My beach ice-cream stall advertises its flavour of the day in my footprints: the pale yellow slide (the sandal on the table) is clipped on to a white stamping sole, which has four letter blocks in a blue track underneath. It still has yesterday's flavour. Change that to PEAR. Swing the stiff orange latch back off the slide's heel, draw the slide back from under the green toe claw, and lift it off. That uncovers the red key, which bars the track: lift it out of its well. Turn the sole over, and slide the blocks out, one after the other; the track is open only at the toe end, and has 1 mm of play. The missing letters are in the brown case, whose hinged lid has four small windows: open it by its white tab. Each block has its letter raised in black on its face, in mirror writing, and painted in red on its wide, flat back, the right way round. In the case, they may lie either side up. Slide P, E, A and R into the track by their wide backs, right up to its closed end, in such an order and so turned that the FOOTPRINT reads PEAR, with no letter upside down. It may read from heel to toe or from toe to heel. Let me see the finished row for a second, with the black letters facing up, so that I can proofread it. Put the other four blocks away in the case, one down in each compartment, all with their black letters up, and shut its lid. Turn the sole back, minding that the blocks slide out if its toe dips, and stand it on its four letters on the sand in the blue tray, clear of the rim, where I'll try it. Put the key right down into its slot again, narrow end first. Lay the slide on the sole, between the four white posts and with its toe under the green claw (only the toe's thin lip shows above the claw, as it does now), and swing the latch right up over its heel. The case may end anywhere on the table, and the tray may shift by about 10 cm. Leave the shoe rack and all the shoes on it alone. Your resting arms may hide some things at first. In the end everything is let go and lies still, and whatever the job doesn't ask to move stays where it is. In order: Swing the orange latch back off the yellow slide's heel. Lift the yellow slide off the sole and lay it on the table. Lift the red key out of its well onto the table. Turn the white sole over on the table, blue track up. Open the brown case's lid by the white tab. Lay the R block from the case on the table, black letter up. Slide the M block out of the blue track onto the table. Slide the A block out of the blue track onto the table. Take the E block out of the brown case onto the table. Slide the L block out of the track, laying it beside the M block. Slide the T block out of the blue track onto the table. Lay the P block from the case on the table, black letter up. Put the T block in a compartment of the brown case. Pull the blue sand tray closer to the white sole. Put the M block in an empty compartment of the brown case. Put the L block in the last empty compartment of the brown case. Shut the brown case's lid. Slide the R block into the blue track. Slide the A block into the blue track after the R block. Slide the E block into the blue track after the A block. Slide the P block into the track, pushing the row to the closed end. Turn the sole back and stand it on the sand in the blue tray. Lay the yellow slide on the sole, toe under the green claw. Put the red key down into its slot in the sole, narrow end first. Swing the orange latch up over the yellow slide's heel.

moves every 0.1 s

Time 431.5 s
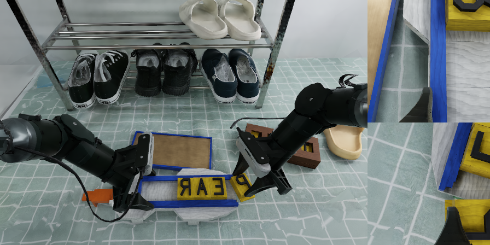C546 R532619315453587483469501595047 L483623314555583500501499400074

hold
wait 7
R499499502501503500490
R498499503501506500490
R497499502501509500490
R496500502501510500490
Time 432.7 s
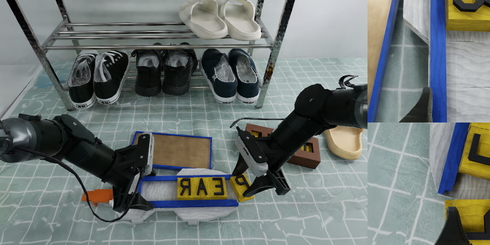C546 R532619315453587484474503596047 L483623314555583500501499400074

R494500501502512500490
R492500501502514500490
R490500500502515500490
R489500499502515500490
R486500498502513500490
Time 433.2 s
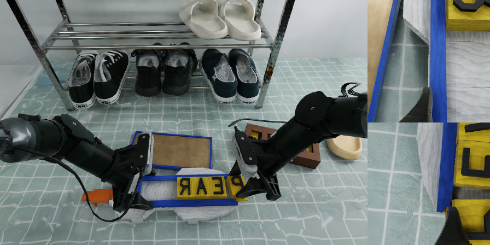C546 R529619315452587494491502600047 L483623314555583500501499400074

R482499497501512501490
R478499497501507501490
R475500497
R472500497
R471499497
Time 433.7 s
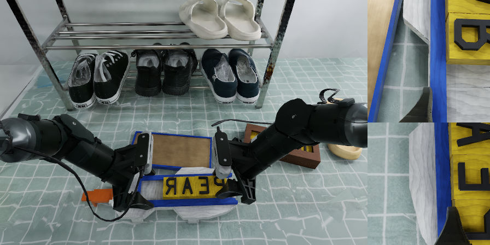C546 R518619315450587500499500600047 L483623314555583501502499400074

R481500498
R484500497
R484500498
R483499498
R488500498
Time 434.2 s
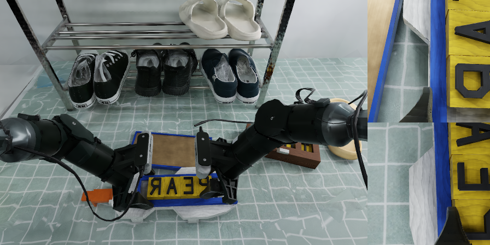C546 R510619315451587499500501600047 L483623314555583501502499400074

R491500498
R492500498
R491500498
R491500499
R492500499
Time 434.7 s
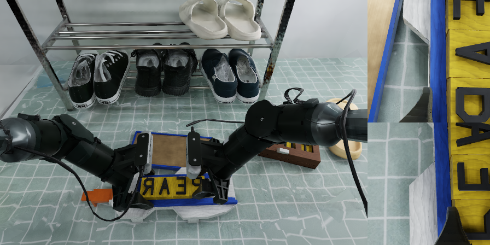C546 R506619315451587499500501600047 L483623314555583501502499400074

R492500499
R495500499
R495500499
R495500499
R495500499
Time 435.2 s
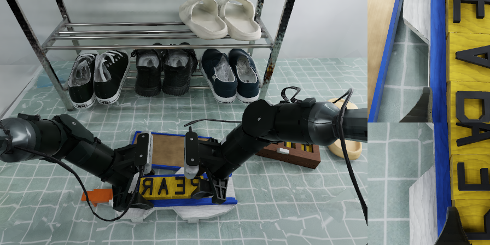C546 R506619315452588499499501600047 L482623314555583501502499400074

R495500499
R495500499
R495500499
R495500499
R495500499
R495500499
R495500499
R495500499
R495500499
R495500499
R496500499500500500514 L501500499501501500522
R495500499500500500513 L501500499500501500522
R496500499500500500510 L502499500500500500516
R503502495 L503495505501497498500
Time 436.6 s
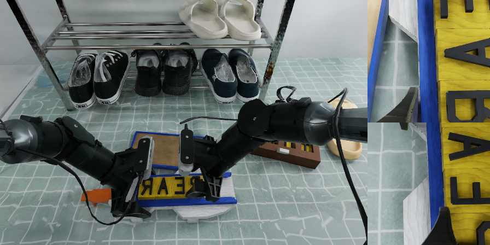C546 R503618316450587501501499600059 L482624313554584498497500400094

R505503494 L502495505500496498500
R505503494 L502495505500496499500
R505503495 L502496504500497499500
R505503496 L502496504
R504502496 L501497504
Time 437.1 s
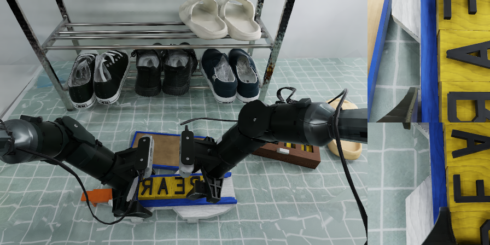C546 R503619315451587500501500600059 L482624313554584498500498400094

R504489497 L499480504502499499500
R505476499 L497464505502498499500
R513474500 L488461505502495500500
R520477503 L479467505501493501500
R530484504 L470474506501489502500
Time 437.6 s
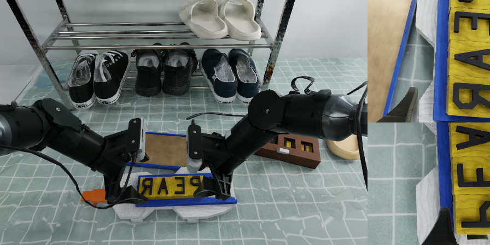C546 R508613314452587499500502600059 L479612316555584506509501400094

R538490503 L465475508501487502500
R537492501 L466478508502488502500
R536492501 L466478509502488502500
R536491501 L465477509502487502500
R533491501501499502500 L467479508502487501500
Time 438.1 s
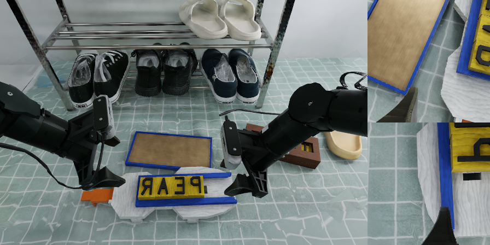C546 R524611314452588499500501600059 L466603321551584519529505404094

R520493501 L466478508502487501500
R508495500 L464478508502487502500
R501495501 L466479508502488502500
R500496501 L466478507501487502500
R500496501 L468479507501488502500
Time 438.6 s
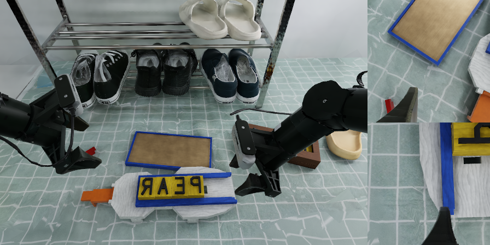C546 R528610314452588498499501600059 L452594326545583532547508412094

R500495501 L471481506501489502500
R500496501 L477486503501492502500
R500498501 L481488502501493502500
L484490502501494501500
L485490501500495501500
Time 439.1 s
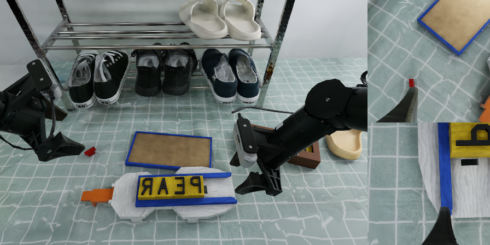C546 R528609314451587499499501600059 L444589329540583539558510419094

L487492501500496501500
L489493500500497502500
L489495500500497502500
L489495500500497502500
L490494500500497501500
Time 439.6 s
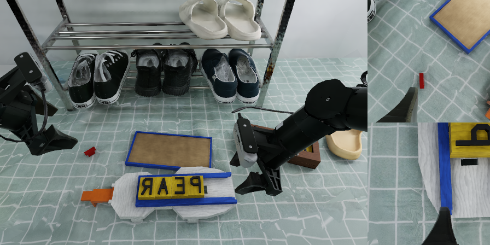C546 R528609314451587499499501600059 L441587331537583542562511423094

L491495499
L494497498
L496499498
L497500498
L497499498
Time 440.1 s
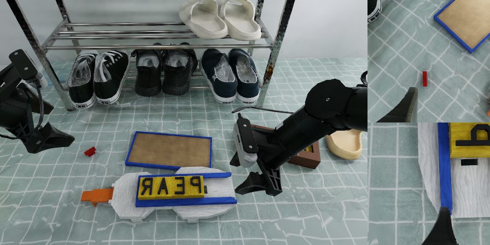C546 R528609314451587499499501600059 L439586331537583543564511424094

L497500498
L498500498
L498501498
L499500499
hold
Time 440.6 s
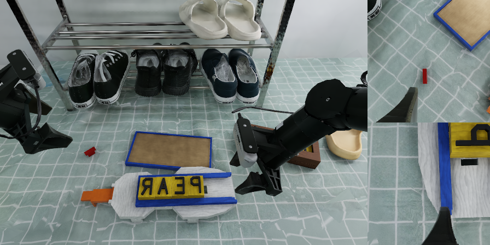C546 R528609314451587499499501600059 L439586330536583542563511424094

hold
hold
hold
hold
hold
hold
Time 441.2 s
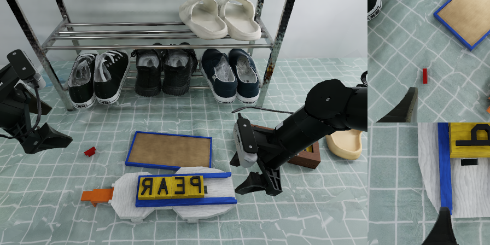C546 R528609314451587499499501600059 L439585330536583542563511423094

hold
hold
hold
hold
hold
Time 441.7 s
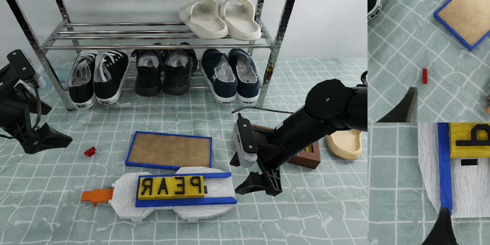C546 R528609314451587499499501600059 L439585330536583542563511423094

hold
R485500499500500500535
R473499499500500500534
R466500500500500500520
R474503501
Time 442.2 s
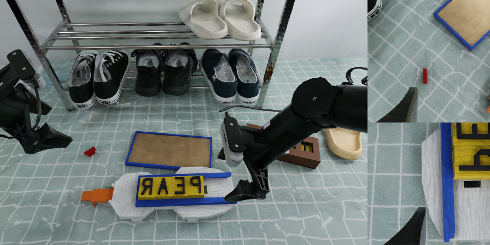C546 R520608313450586498498501600092 L439585330536583542563511423094

R480505502
R482505502
R483504502
R484504502
R487504502
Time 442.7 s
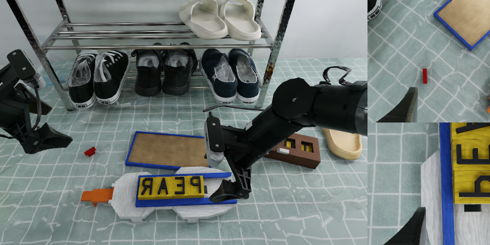C546 R514608313450586498498502600093 L439585330536583542563511423094

R489505502
R490505502
R489505502
R489504502
R492504502
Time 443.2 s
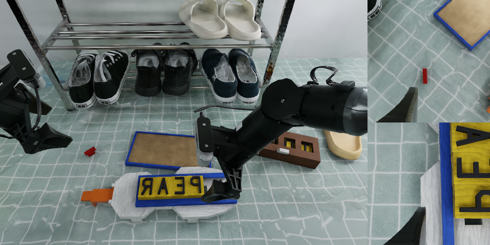C546 R510608313450587498498502600093 L439585330536583542563511423094

R496504502
R498505502
R498505502
R498505502
R498505502
R499504502
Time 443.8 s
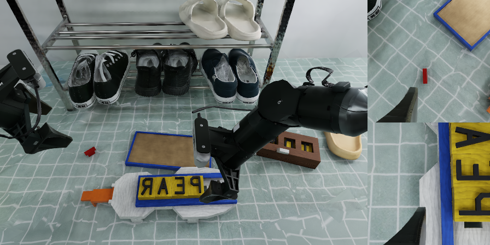C546 R509609314451587498499501600093 L439585330536583542563511423094

R499502501
hold
hold
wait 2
R486505502
R474510503
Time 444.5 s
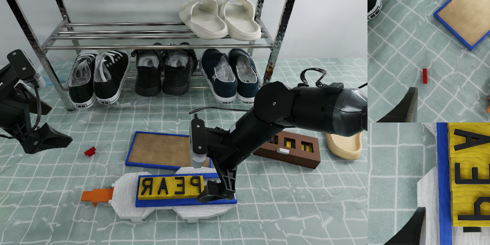C546 R508610314451587498499501600093 L439585330536583542563511423094

R469512503500499501500
R474514502
R481514502
R486511501
R491510500
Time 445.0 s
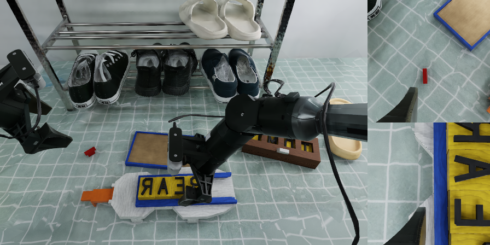C546 R498617315452588498497500600093 L439585330536583542563511423094

R495509500
R497509500
R499508498
R500509497
R500510497
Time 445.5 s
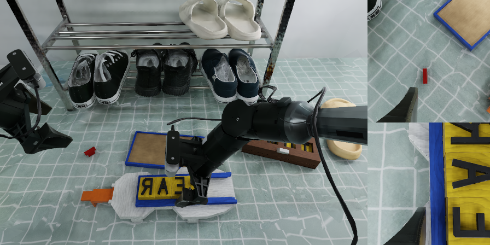C546 R497619316451587499498500600093 L439585330536583542563511423094

R501511497
R501509497
R501505497
R501503497
R501502497
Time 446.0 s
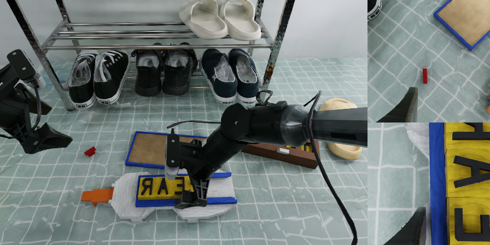C546 R497621316451587499498500600093 L439585330536583542563511423094

R501502497
R501502496
R501502497
R501501498
hold
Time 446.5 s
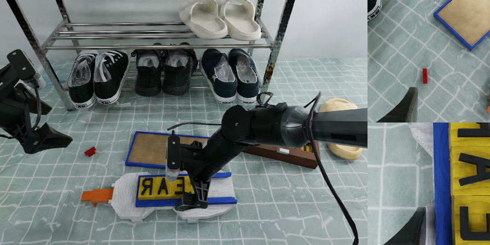C546 R497622315451587498498501600093 L439585330536583542563511423094

hold
hold
hold
R500499500500500500460
R500499500500500500460
R500499500500500500471
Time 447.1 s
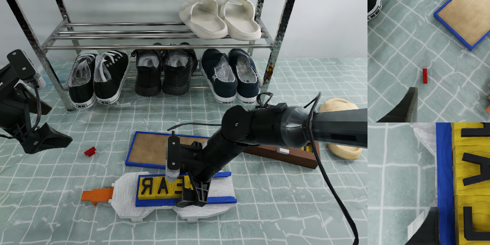C546 R497622315451587498498501600074 L439585330536583542563511423094

R500499501500500500476
R500499501500500500476
R500499501500500500476
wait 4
R499489500
R498478500501501499490
R498465501501501497490
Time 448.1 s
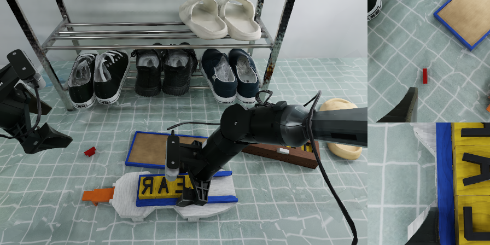C546 R498621315453588497498502600074 L439585330536583542563511423094

R497452501501502495490
R496447501501502495490
R499446501496508499490
R502449499491513502490
R503457498487516505490 L509494506500494495500
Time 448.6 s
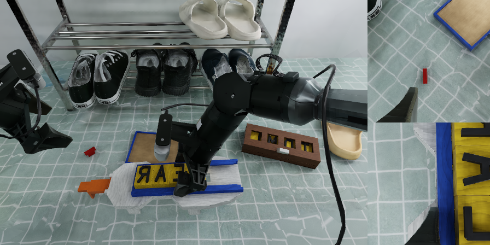C546 R498607314460591493505510599074 L439585330536583542564511424094

R505463499486518507490 L518487511499488489500
R504467499485519509490 L523482515499483485500
R503468499485519510490 L526479517499481482500
R503468498485519510490 L526478517498481481500
R503469497484519510490 L526478516498482481500
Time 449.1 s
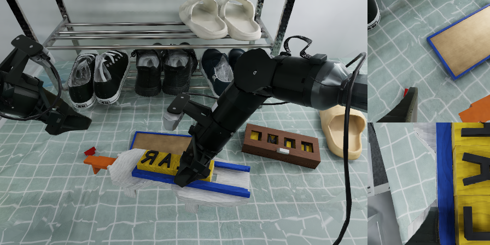C546 R500599313451586486528531591074 L448579334543577546578493438094

R503469496484519510490 L526477515497482480500
R503469496484519510490 L526477514497483480500
R503469496485518510490 L526476513496483479500
R503468496485518509490 L526476512496484479500
R503468496484518509490 L525476511495485479500
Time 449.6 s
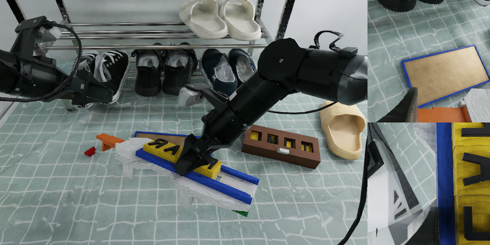C546 R503592313441579482547552571074 L459571338552569551584468457094

R504468496484518510490 L525476510495485479500
R504469496484518510490 L525475509495486478500
R504469495485518510490 L525475508494486478500
R503468495485518510490 L525474507493487478500
R503467496485518511490 L525474506493487478500
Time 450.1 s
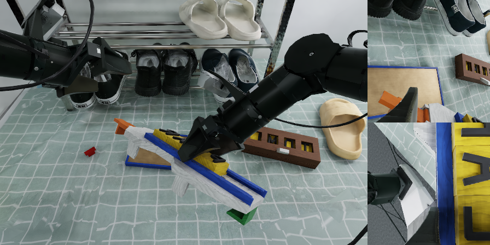C546 R505585311430570483558569544074 L469563341560559554578442477094

R503467497485519512490 L524474505492488478500
R504467497485519513490 L524474504492489478500
R504468497487520514490 L523474503492490478500
R504467499488520514490 L523474502491490478500
R504467500489520515490 L522474501491490478500
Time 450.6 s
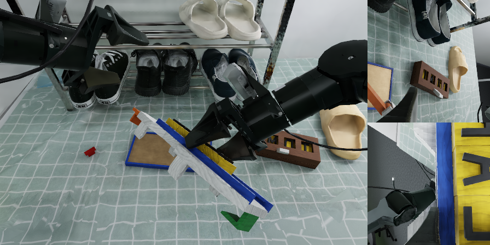C546 R508578309419558488556581513074 L479554341568548555560420496094

R505467501490521516490 L522473501490491477500
R505467501491521517490 L521473500489491477500
R506467501491521517490 L521473499489492478500
R506467501492521517490 L520474498488493478500
R507467500492521517490 L520474497488493478500
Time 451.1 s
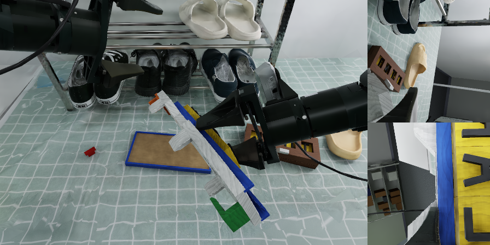C546 R510572308411545504544589489074 L487546340574539555537408514094

R507467500492521517490 L520474495487494478500
R507467499492520517490 L519475494487494478500
R507467499492520517490 L518481488487496479500
R507467498492519517490 L517488483488497481500
R507469498493518516490 L515500474490499485500
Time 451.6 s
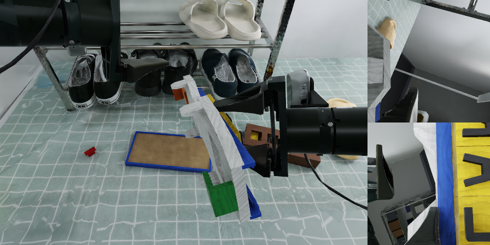C546 R514564308409530528520592466074 L496538334581527552509406534094

R507470498493517515490 L513512469491500489500
R506473499495514513490 L509514471494501492500
R505475499496512511490 L507518471496501495500
R505477499497510510490 L505520472498501497500
R505478498498509509490 L504520474500502499500
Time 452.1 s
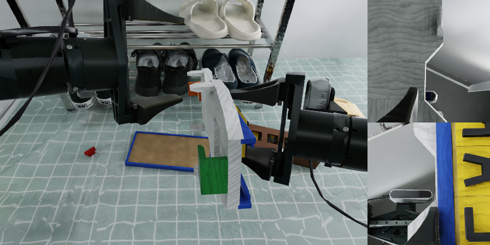C546 R515560308412524541504590457074 L500544321585524548503409541094

R505479498498507508490 L503518478
R504481498500505507490 L501511487
R503483498501502506490 L501509490500500499500
R502485498502501504490 L500509491
R501485497503500504490 L501510491
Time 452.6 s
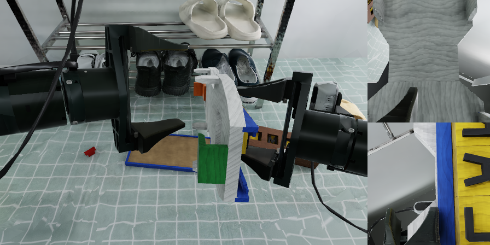C546 R516559308414521547497589454074 L501549313586523545503409541094

R501485497503500503490 L501509492500500500500
R501485497503500503490 L500507494
R501486498503500503490 L500507494
R500489499502500502490 L500507494
R500493500 L500507495500500500500
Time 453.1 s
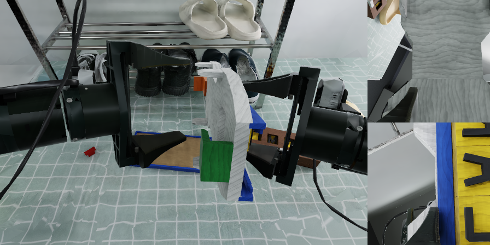C546 R517555307414518547495590456074 L501552310587524544504409541094

R500496500 L500506497
L500504498
L500503499
L499503500
L499503501
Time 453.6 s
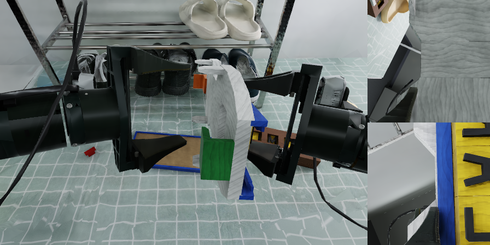C546 R516555307414518547495590456074 L501553309587524543505409541094

L499503501
L499502501
hold
hold
hold
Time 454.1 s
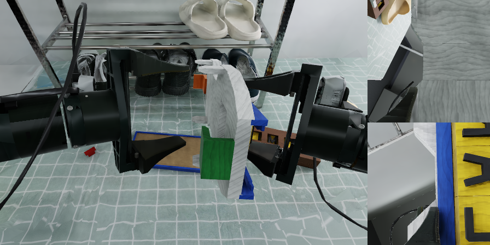C546 R516555307414518547494590456074 L501553309587524544504409541094

hold
L510505507
L518509513499501499500
L521512517
L519511517499501500500
L517507515
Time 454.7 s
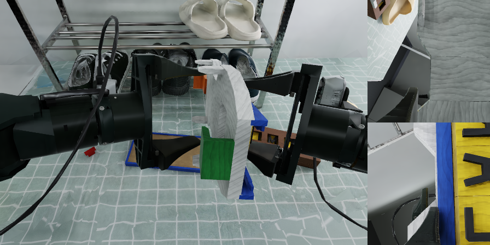C546 R516555307414518547494590456074 L506557313587524543504409542094

L515503511
L512502509
L510501508
L509500507
L510500507
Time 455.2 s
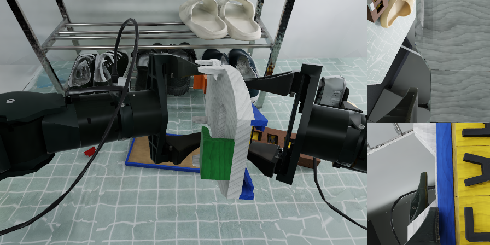C546 R516555307414518547494590456074 L511559316587524543504409542094

L510501506
L510501506
L507500505
L504499504
L503498503
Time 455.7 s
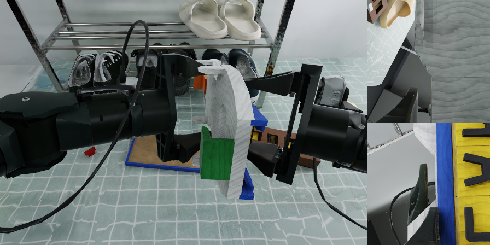C546 R516555307414518547494590456074 L513559317587524544504409542094

L503498502
L502498502
L502499502
L502499502
hold
